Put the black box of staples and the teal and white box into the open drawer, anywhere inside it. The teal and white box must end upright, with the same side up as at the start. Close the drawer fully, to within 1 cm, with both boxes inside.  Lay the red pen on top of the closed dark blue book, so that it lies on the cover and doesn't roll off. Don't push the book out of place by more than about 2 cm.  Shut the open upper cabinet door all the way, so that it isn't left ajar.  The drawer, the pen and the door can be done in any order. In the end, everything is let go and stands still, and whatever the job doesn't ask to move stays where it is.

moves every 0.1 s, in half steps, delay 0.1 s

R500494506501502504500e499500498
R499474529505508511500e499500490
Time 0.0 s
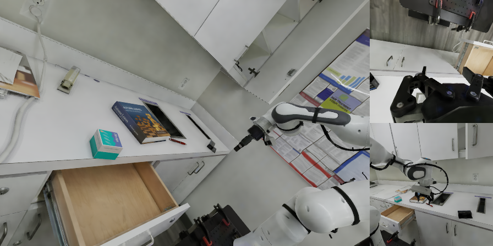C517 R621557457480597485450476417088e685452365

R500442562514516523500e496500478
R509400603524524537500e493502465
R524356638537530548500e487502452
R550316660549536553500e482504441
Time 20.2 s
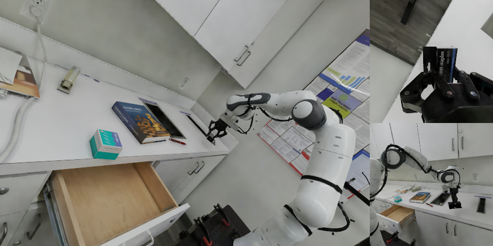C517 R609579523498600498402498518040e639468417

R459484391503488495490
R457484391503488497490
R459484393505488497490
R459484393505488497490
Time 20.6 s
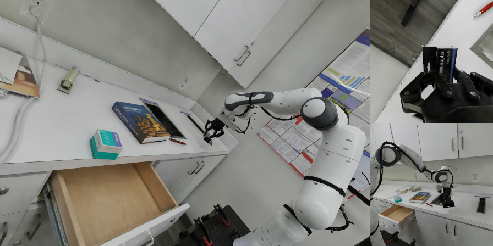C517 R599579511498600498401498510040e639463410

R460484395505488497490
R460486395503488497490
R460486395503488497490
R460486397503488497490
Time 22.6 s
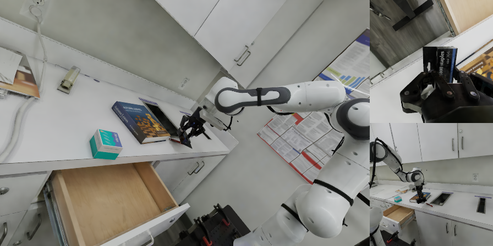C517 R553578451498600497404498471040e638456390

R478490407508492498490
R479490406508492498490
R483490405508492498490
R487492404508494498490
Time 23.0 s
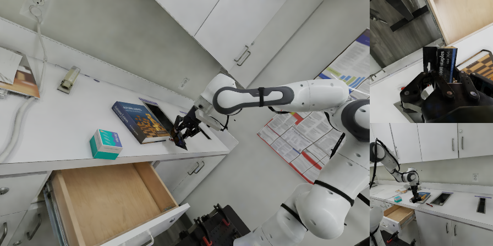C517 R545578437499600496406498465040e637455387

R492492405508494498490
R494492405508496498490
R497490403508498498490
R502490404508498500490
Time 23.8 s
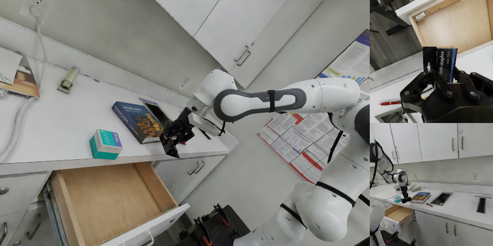C517 R536578408499600496408498460040e636455381

R517492407510502499490
R519494406510502499490
R518506411508502500490
R519518414508504500490
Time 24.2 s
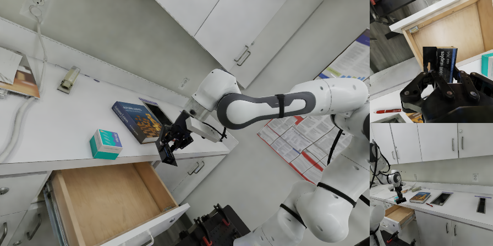C517 R534579393500600496409498459040e636454378

R520544435509504502490
R520566451509504502490
R522586474508502500490
R520598489508502500490
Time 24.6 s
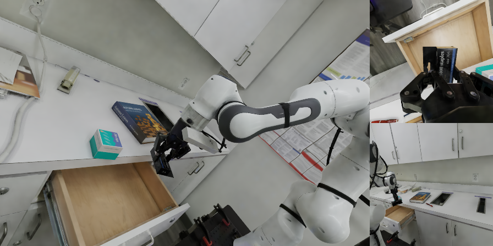C517 R534585384499600497409498460040e633455377

R518604499508502498490
R517604502506502500490
R517604502506502500490
R516602504506502500490
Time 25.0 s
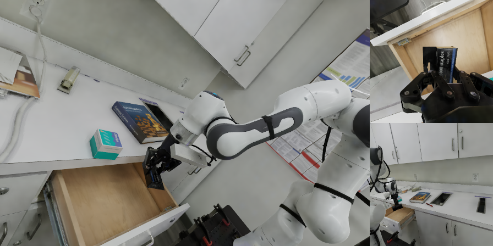C517 R534601383499600497409498460040e624460380

R516600504508502500490
R516600504508502500490
R513596503508502500490
R511590501506502500490
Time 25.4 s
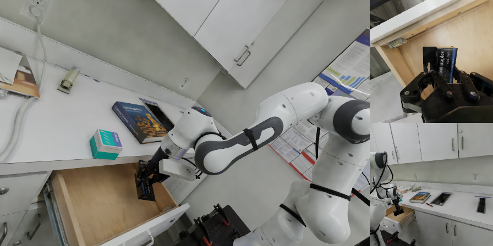C517 R536616383500600497408498460040e615466382

R507568502506500500490
R505556503506500500490
R503544503506500500490
R503538503506500500490
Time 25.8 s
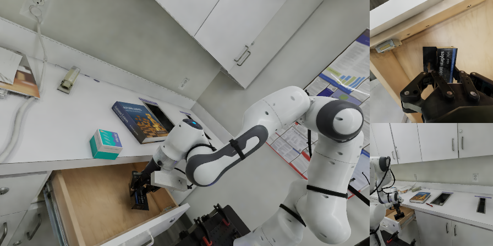C517 R536626383500600497408498460040e608472383

R505532503508500500490
R505528505508500500490
R505518503508500500490
R505514503506500500490
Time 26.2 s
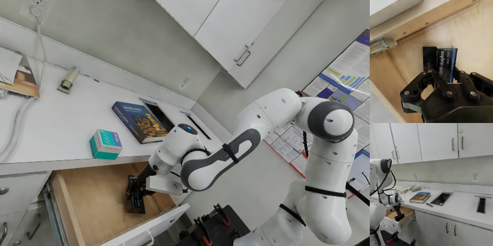C517 R536631383500600497408499460040e605475383

R507512504506500500490
R507514504506500500490
R509516504506500500490
R507512504506500500490
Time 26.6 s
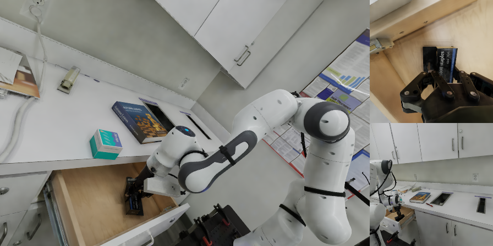C517 R535634383500600497408499461040e603477383

R507506504506500500490
R507500504506500500490
R507498504507500502490
R509498504506500500490
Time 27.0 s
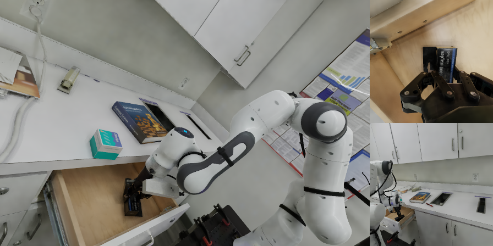C517 R535635383500600497408499461040e603478383

R509498504506500500490
R511498501506500500490
R510496499
R510496499
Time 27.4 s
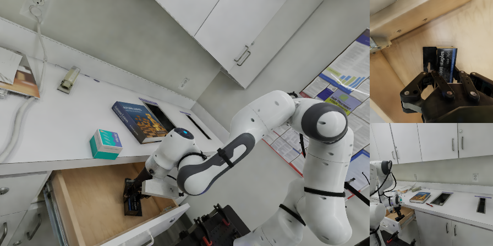C517 R535635384500600499408500461040e602478382

R510496499
R510496499
R510496499
R510496499
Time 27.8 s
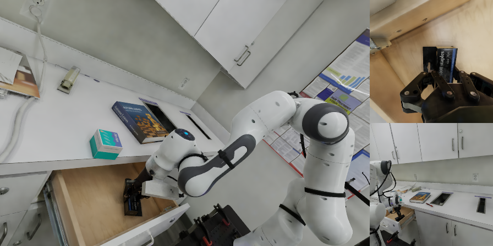C517 R535635384499600500408499461040e602478382

R508496500
R504496501
hold
R498496501
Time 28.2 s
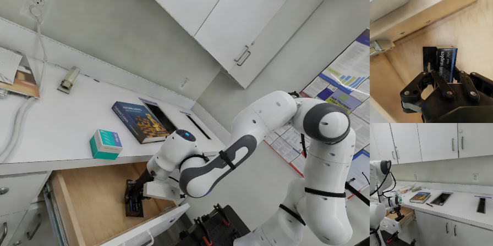C517 R537635383500600500408500461040e603477381

R496496501
R496496501500500500532
R496496501500500500532
R496498501500500500532
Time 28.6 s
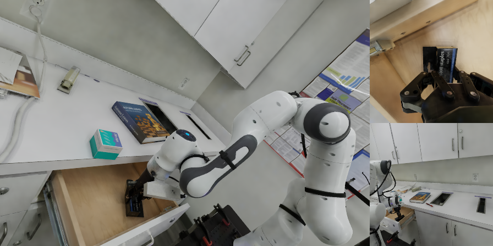C517 R537635383499600500408499461048e603477381

R498500501499500498524
R502504499499500498515
R502506499499500498505
R502506499
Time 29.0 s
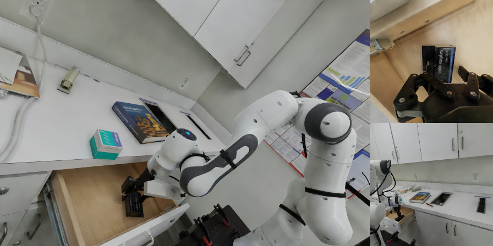C517 R536634384499600500408499461073e603477381

R502504499
R502504499
R500504500
R498504501
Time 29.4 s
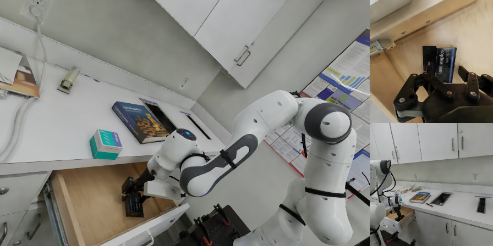C517 R537634384500600500408500461072e603476381

R498504501
R498504501
R498484501
R498466501
R498438501
R498412499
R501394498498500501505
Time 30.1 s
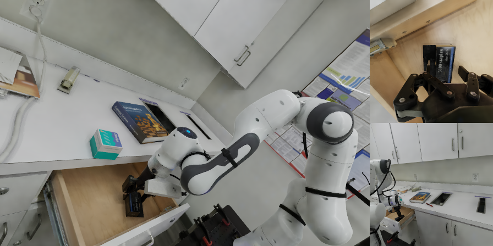C517 R536630384500600501408500461072e606474381

R507386494498500501505
R513384493498500501505
R516386492
R518390491
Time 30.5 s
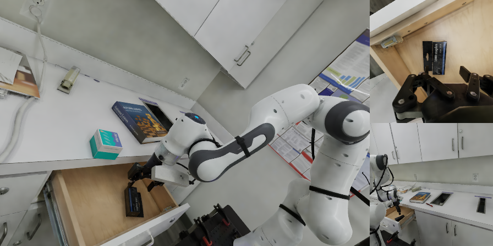C517 R534615385500600502408501462079e614466379

R518392491
R516394492496496501500
R516394492494496502500
R513394493494496502506
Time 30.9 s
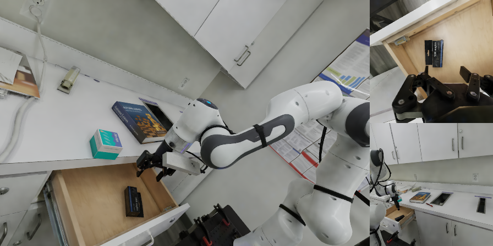C517 R534600385500600502407501462079e624460378

R510396491496496501506
R499398490496494501506
R486400487496492501500
R465408486494490502500
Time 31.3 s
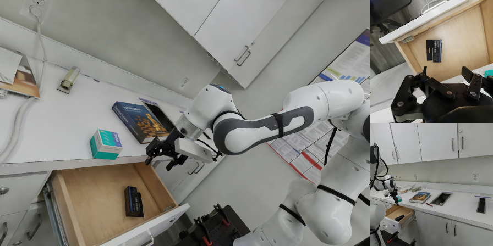C517 R535586385500600502408501461086e632456376

R448416485494488502500
R429436483494486502500
R417452483494484500500
R404472482494482500500
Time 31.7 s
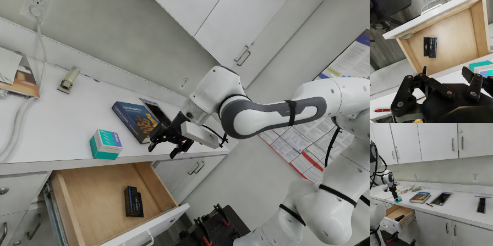C517 R528575384499600503409500457086e633455375

R394488482493482498500
R388504482493480498500
R384512483495480497500
R384514483496480499500
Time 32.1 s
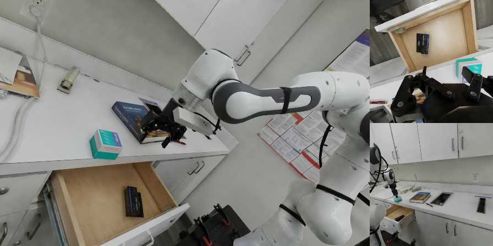C517 R515572382499600501413500451086e626459377

R386514484498480499500
R410512488499484498500
R418510488499484498500
R427508488500486500500
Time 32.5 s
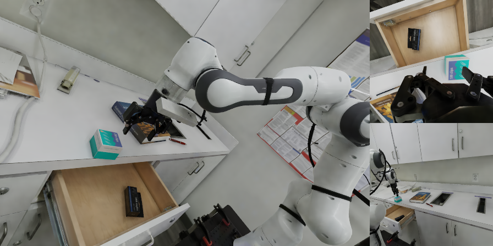C517 R503574381500600500415500447086e616465378

R430504487500486500500
R439504487500486500500
R452504490500488500500
R458504490500488500500
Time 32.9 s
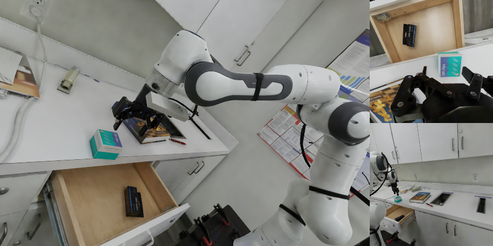C517 R496574381500600500417500444086e611469378

R463504491500490500500
R462502489500490500500
R462502489500490500500
R462502489500488500500
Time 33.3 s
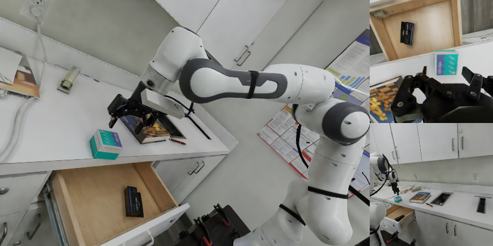C517 R493574381500600500418500443086e608472379

R464504489500488500500
R468504490500490500500
R475504490500492500500
R481502491500492500500
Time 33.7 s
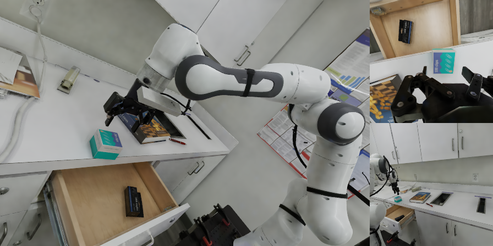C517 R491575380500600500419500442086e606473379

R483502490500492500500
R485500491500492500500
R485500491500492500500
R487502491501494502500
